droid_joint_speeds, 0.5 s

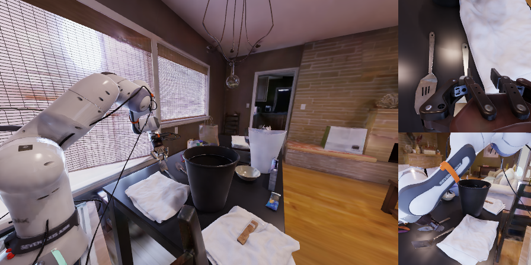R joints 7 43 37 -96 -50 93 -18, 505 241 112, -4 -62 -78, -99 11 -4, 40. Camera 89 -526 510, 69 69 -22, 70 -71 1

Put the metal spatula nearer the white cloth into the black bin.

[0.11, 0.15, -0.05, 0.18, -0.03, -0.08, -0.06, 0.55]
